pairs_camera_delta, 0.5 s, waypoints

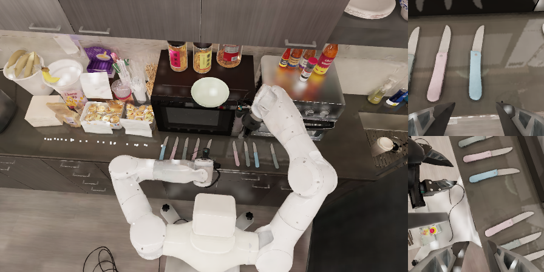R 162 -6 1068, -30 50 81, 37 -72 58, 17. L 9 123 1211, 4 -9 99, 99 12 -3, 38. Camera 1216, 2 -50 -87

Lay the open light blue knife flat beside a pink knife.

done
